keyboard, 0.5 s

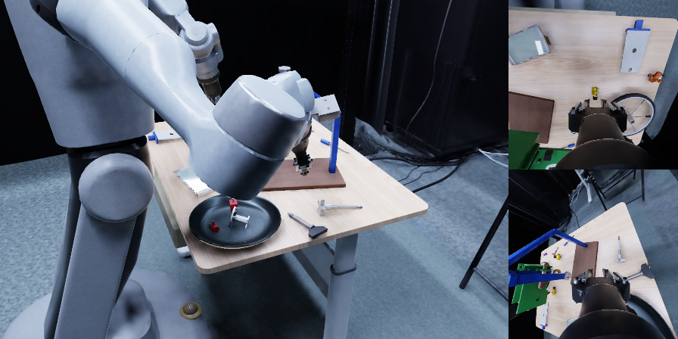R 114 522 927, 18 82 55, 18 52 -84, 30. L -94 564 1264, 22 96 17, -37 -8 92, 34. Camera 628, 0 49 87, 100 1 0

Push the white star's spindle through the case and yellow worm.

R> d21 f20 s19 k15 l3 L> d1 x1
